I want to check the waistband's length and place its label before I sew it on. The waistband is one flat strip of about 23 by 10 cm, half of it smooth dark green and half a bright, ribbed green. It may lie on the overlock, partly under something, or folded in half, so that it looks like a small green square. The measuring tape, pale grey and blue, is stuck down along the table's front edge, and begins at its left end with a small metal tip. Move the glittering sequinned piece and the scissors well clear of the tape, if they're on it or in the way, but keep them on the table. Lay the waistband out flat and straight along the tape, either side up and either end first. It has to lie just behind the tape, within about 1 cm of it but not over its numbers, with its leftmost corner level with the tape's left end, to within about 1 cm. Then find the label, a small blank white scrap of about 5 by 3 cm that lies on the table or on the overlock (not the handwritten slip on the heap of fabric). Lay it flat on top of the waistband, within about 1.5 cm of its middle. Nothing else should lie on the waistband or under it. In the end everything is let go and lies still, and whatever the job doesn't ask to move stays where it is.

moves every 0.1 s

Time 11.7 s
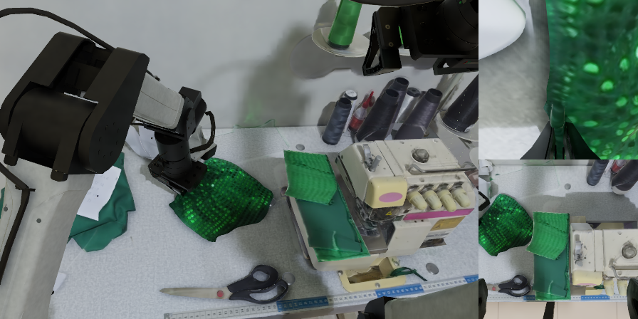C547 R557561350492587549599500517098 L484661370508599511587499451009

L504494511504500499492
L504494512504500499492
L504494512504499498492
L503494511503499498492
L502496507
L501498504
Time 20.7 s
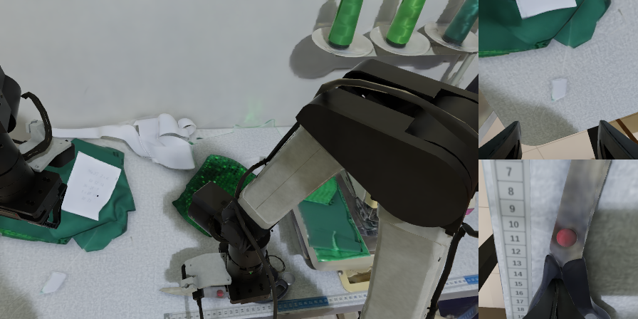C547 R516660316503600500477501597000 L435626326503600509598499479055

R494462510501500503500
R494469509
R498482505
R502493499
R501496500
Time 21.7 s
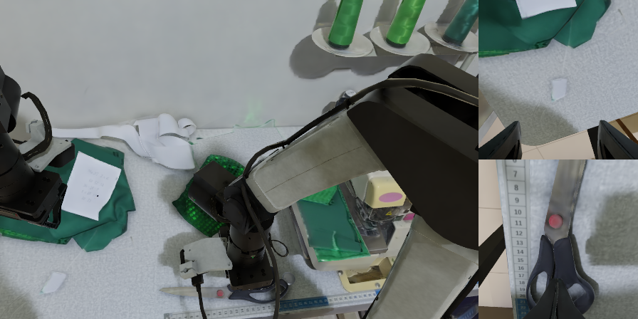C547 R515652318502600500477500597000 L435626326503600509598499479055

R497498503
R499499501
hold
hold
R500500500500500500540
R500500500500500500540
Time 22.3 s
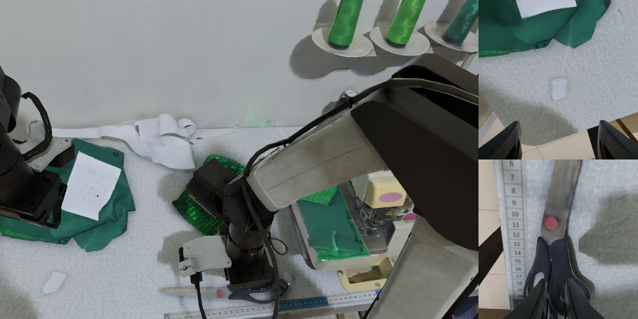C547 R515651318501600500477500597027 L435626326503600509598499479055

R500500500500500500538
R500500500500500500514
R500500500500500500507
hold
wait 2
R500511499
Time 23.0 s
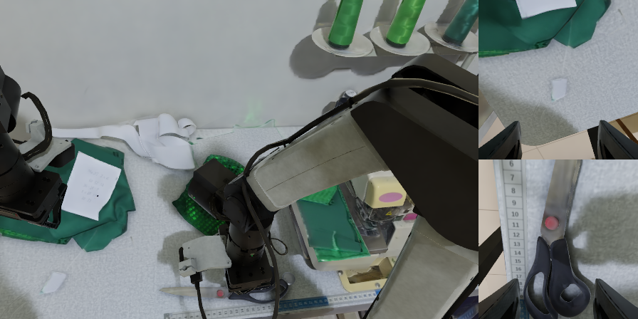C547 R515651318501600501477500597053 L435626326503600509598499479055

R500519498
R501525496
R504528493
R504525494
R502520496
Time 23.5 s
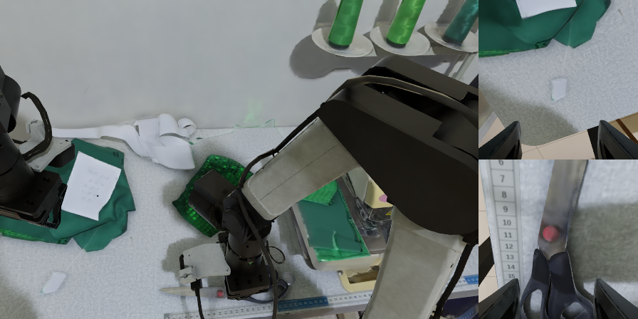C547 R515658318500600501477499597053 L435626326503600509598499479055

R501518496
R502514495
R503515494
R504515494
R504515493
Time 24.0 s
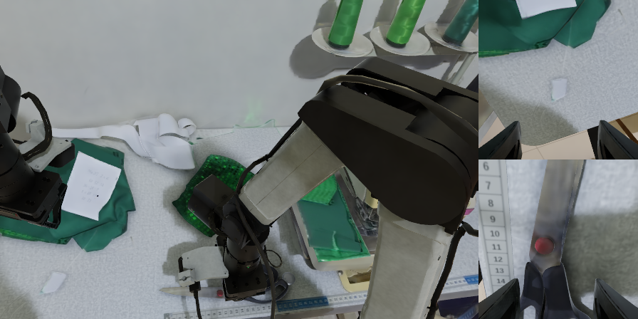C547 R514661319499600502477498597053 L435626326503600509598499479055

R505513493
R505512493
R505511492
R506510492
R506509492498500498486
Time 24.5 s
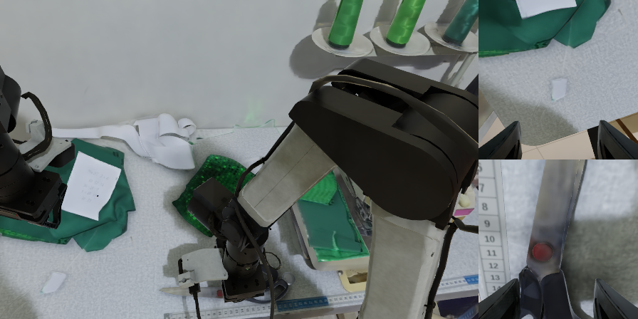C547 R514662319499600502477498597050 L435626326503600509598499479055

R506508492498500498486
R506508492498500498492
R506508492
R505506493
R503504496
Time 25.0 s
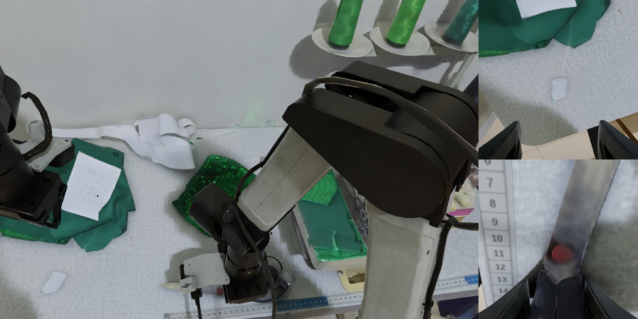C547 R515664318500600501476499597039 L435626326503600509598499479055

R501502498500500499482
R501502498500500499482
R501502499500501499487
R501502499500501499487
R501502499500500500487
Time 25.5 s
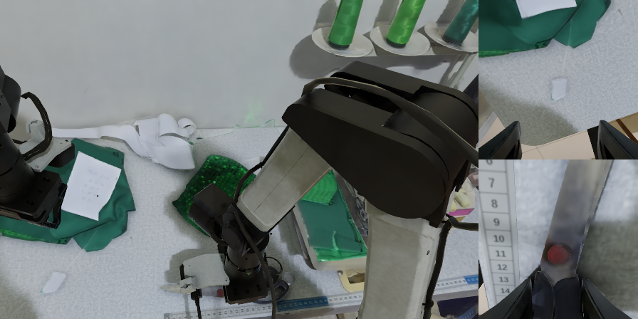C547 R515664317500600501477499597035 L435626326503600509598499479055

R501502500
hold
R502502499
R502502499
R502502498
R502502498
R502502498
R502502498
R502502498
R502502499
R502502498
R502502498
R502502498
R502487503
R501473507
R498455521
R494441535
R495454530
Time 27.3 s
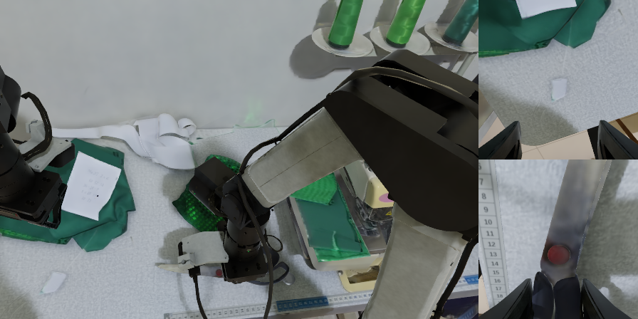C547 R513653325498600503479497598035 L435626326503600509598499479055

R502473513
R509490495496497496490
R509494493496498496490
R505494498
R501494502
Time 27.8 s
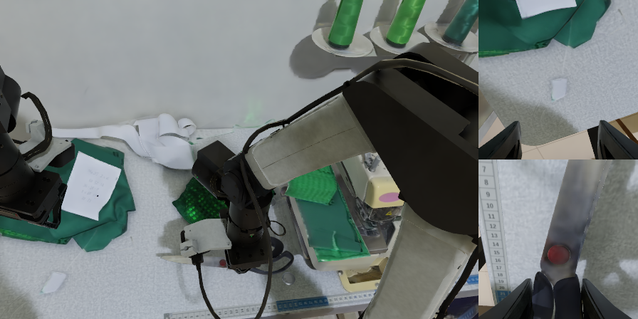C547 R515650324502600499477502597035 L435626326503600509598499479055

R497494504
R496494506502499502490
R495495506502500502490
R497498504
R499500502
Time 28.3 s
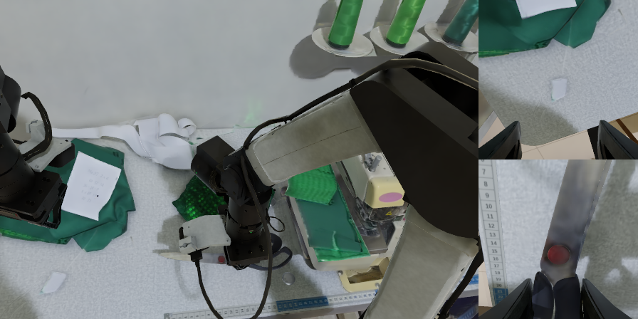C547 R514648326501600500476500597035 L435626326503600509598499479055

hold
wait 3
R497500515500502500490
R494499529500503500490
R491499541500504500490
R492502542499504499490
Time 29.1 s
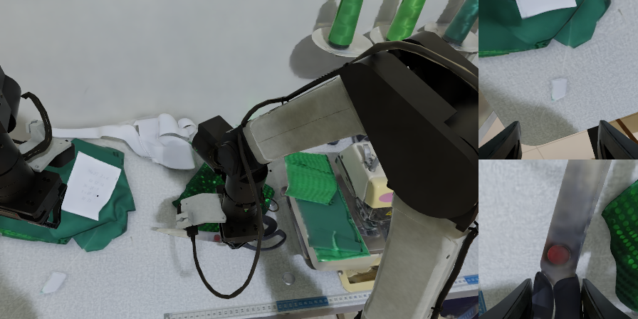C547 R511646337498600503481497598035 L435626326503600509598499479055

R495504537498503498490
R496504534497503497490
R496504534497503497490
R496504535496503497490
R496505535496503497490
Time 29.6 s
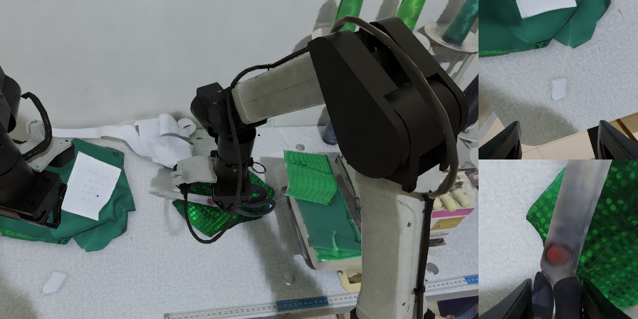C547 R507645355498600504488496599035 L435626326503600509598499479055

R497505535496503497490
R497506533496503497490
R497506533495504497490
R497507533495504497490
R497507533495504497490
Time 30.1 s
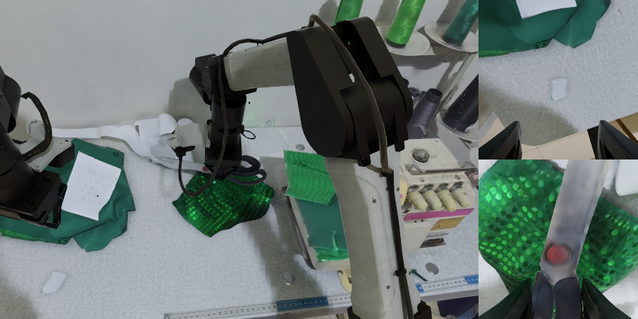C547 R503644374498600505494495600035 L435626326503600509598499479055

R498508530495504497490
R504509530494505497490
R510510530494506497490
R513512521494505497490
R523514516494505496490
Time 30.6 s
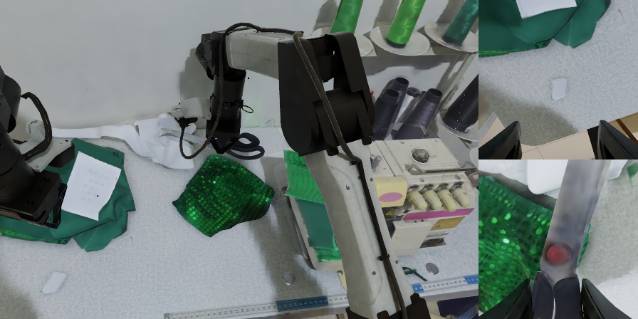C547 R503643391498600505502495600035 L435626326503600509598499479055

R529516512493505496490
R528516512494505497490
R534517512495505498490
R538517509496504498490
R539518509496504498490
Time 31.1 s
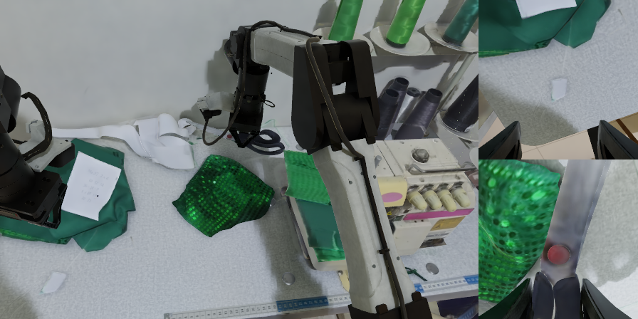C547 R516645398499600503511497599035 L435626326503600509598499479055

R539519511496504498490
R539521512496504498490
R537521511497503499490
R525518505497501499490
R516523502497500499490
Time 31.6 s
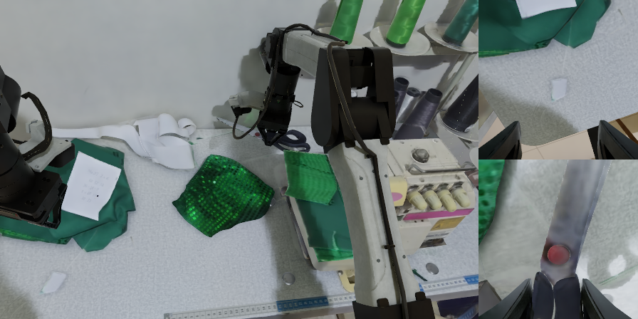C547 R532648404500600502519498598035 L435626326503600509598499479055

R508528501497499499490
R504533500497498499490
R504532500
R504528502
R504523502
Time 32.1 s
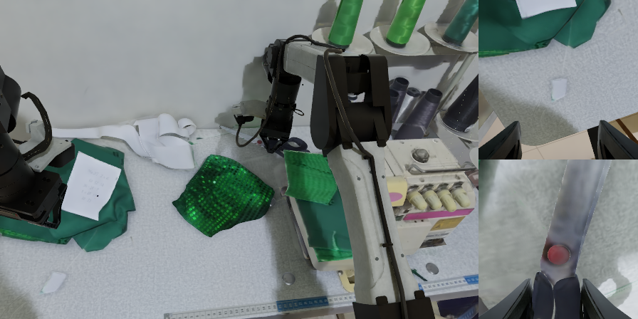C547 R534655405500600500518500598035 L435626326503600509598499479055

R505521502
R503521501
R501522499
R500523499
R500523498
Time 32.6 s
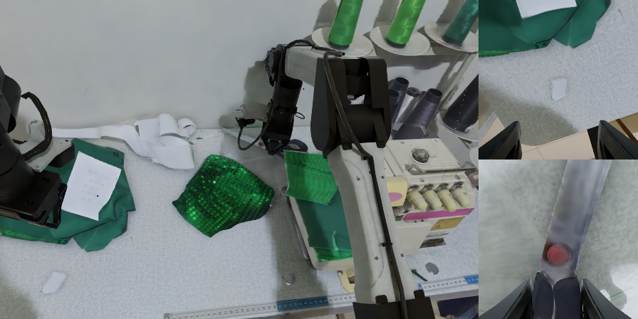C547 R535658406500600501518499598035 L435626326503600509598499479055

R500521497
R500518496
R500516495
R500516495
R501516495
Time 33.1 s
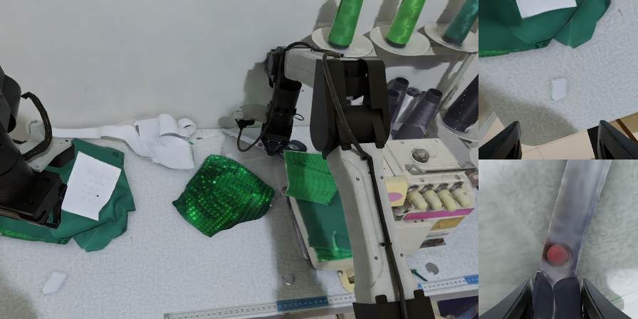C547 R535659406500600502518498598035 L435626326503600509598499479055

R501516494
R500514494
R500510495
R500505497
R500502499
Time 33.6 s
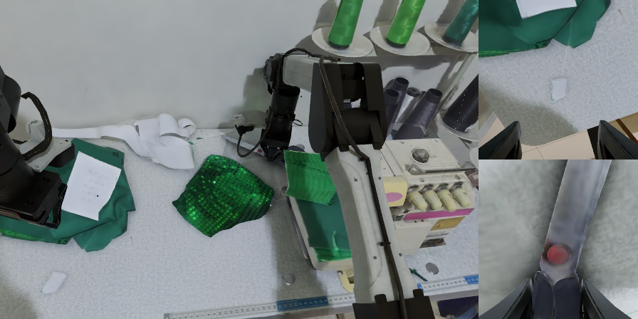C547 R535662405500600500517500599035 L435626326503600509598499479055

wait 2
R501503499
R501505499
R501504499500500500514
R500503500500500500514
R500501501500500500511
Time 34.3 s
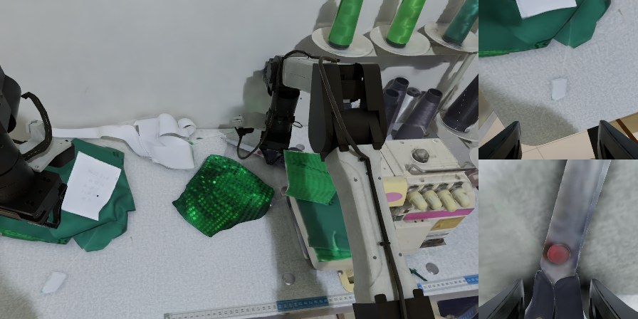C547 R535664405501600499517500599047 L435626326503600509598499479055

hold
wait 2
R498476501
R497452501
R495433495502500499500
R494420488503500499500
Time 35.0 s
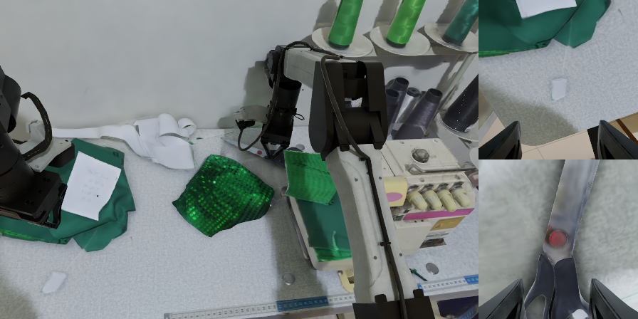C547 R535656404501600498517501599047 L435626326503600509598499479055

R491413475506498497493
R492432480506498498493
R491438473507498497500
R492444471509498496495
R494442460509498495495
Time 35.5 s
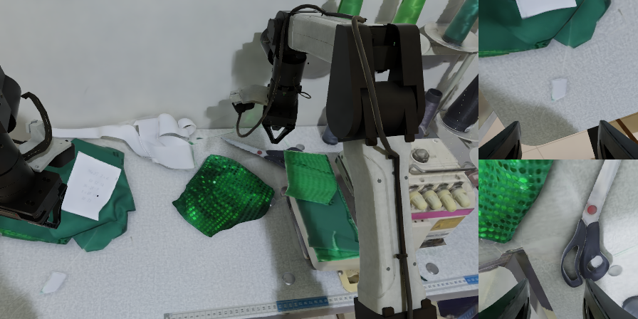C547 R532634392505600502511498599038 L435626326503600509598499479055

R495443463511498497495
R499449468512500498500
R504463472510501499500
R510477470507502499500
R513485467506502499500
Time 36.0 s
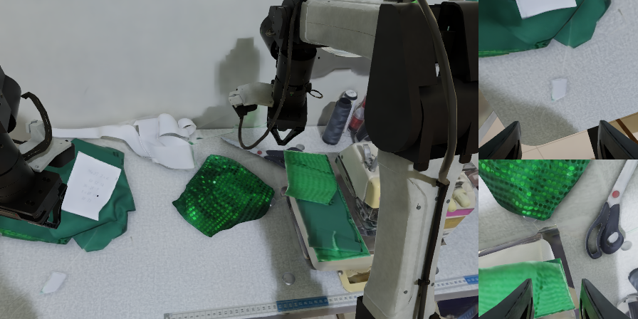C547 R533622376507599508508491599034 L435626326503600509598499479055

R514487463505502500500
R509486477506502501500
R509486479507502501500
R511489475507502501500
R515492464505502501500
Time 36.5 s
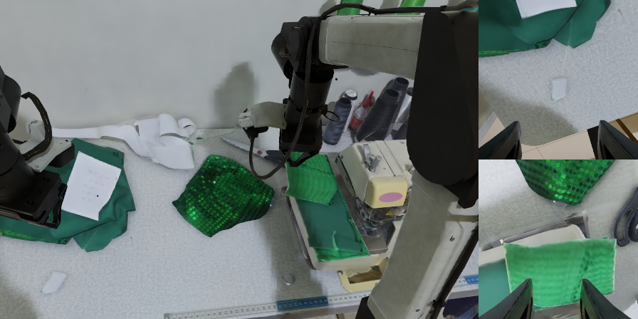C547 R537621362508599509508491599034 L435626326503600509598499479055

R512490473505501501500
R512490476506501501500
R514492473505501501500
R517495463504501501500
R513493472504501501500
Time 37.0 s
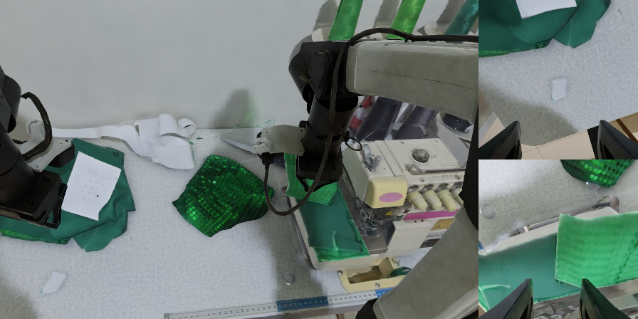C547 R543620349508599510509489599034 L435626326503600509598499479055

R512495474505501501500
R514500471504500501500
R517503464
R513500473503500500500
R510502481504500501494
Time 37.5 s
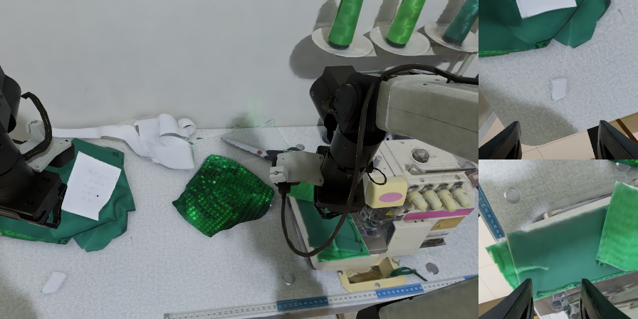C547 R548621337508599512509488599033 L435626326503600509598499479055

R509506484503500500494
R510509483
R508506487
R507503491504500501500
R506502494504500501500
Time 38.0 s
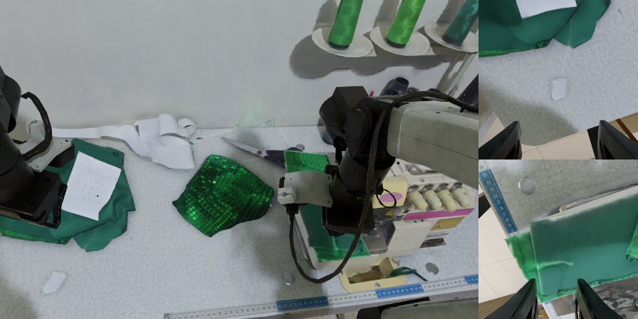C547 R551625331508599511509488599029 L435626326503600509598499479055

R505502494503500501500
R504502494503500501500
R503503494503500501500
R503502494503500501500
R502501496503500501500
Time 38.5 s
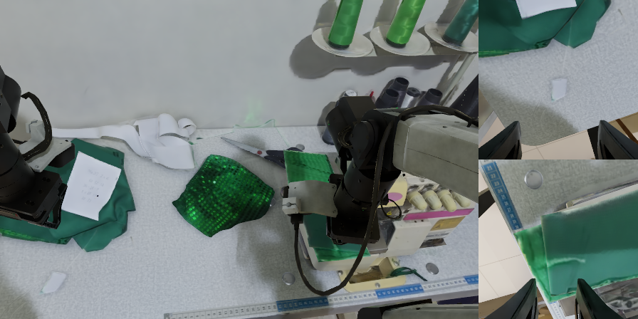C547 R553627328508599511509489599029 L435626326503600509598499479055

R501500498503500501500
R500499500503500501500
R500499500503501501500
R500498500503501501500
R500498500503501501500
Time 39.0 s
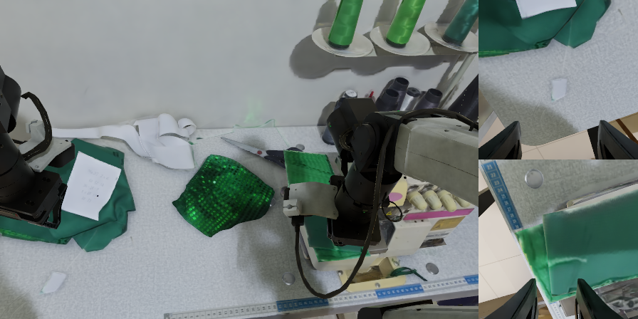C547 R553627328508599512509487599029 L435626326503600509598499479055

hold
hold
hold
hold
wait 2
R500508500
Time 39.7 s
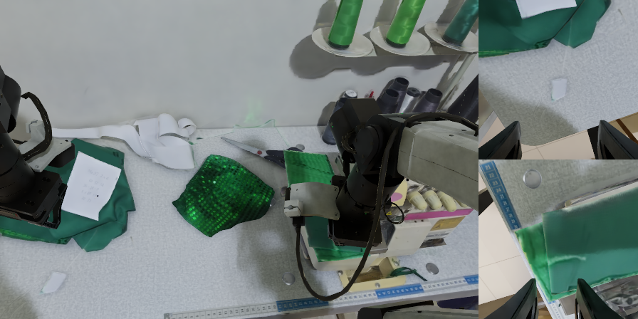C547 R553627328508599513509486599029 L435626326503600509598499479055

R499515500
R499519500
R498517502
R498514504
R498510505
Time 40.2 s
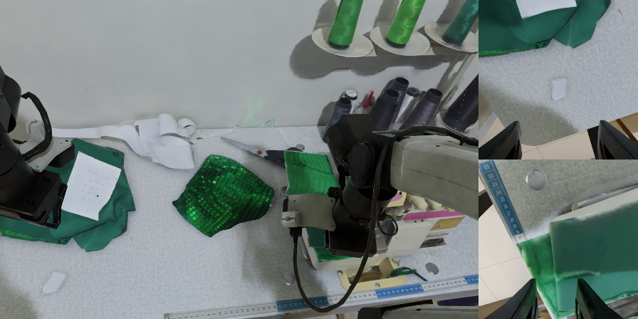C547 R554633327508599513509487599029 L435626326503600509598499479055

R498509504
R498509503
R499510502
R499510501
R499508501
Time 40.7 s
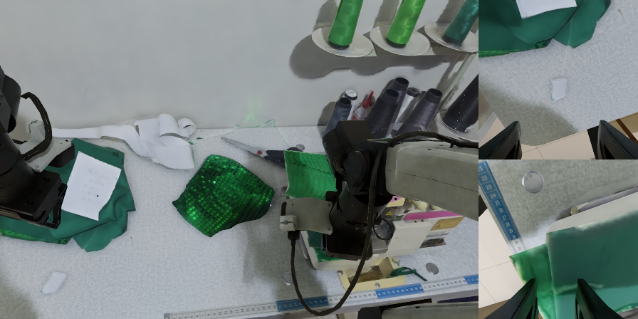C547 R554636327508599513510486599029 L435626326503600509598499479055

R498505502
R499503501
R499503500499500500489
R499503499499500500489
R499503499499500500494
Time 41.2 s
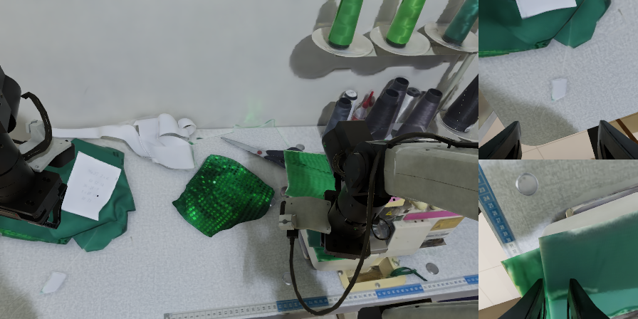C547 R553636328507599515510484598018 L435626326503600509598499479055

R499502498
R500502498
R500502498
R500501498499500500482
R500501498499500500482
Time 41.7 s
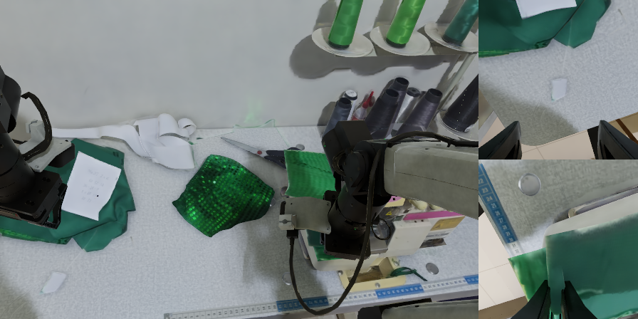C547 R553636328507599514510486598009 L435626326503600509598499479055

R501502498499500500492
R501502498499500500493
R500502498499500500493
R500502498
R500502499
R500501499
R500501498
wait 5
R495478500499499495493
R489456502499499491493
R479438504499500490493
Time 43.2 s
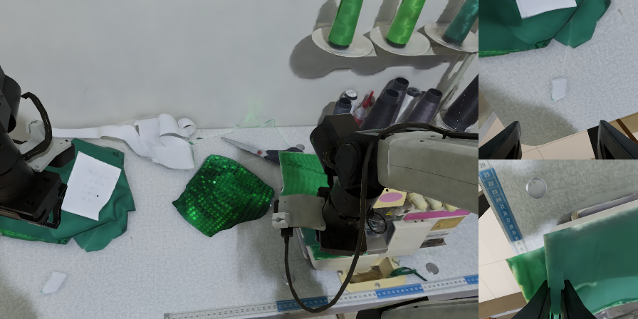C547 R549631328510599513506487599008 L435626326503600509598499479055

R475429506501503490493
R471434499500506492493
R468440493498508493493
R468444492497510494493
R468445493498510495493
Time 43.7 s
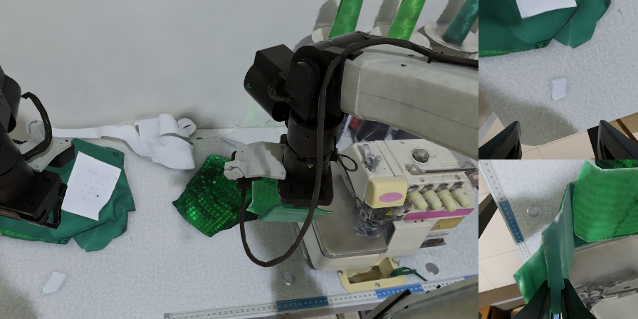C547 R531608331514598513505486599008 L435626326503600509598499479055

R481457494498517497493
R492469494497522499493
R504482494496526501493
R506488496496528503493
R506490498497529505493
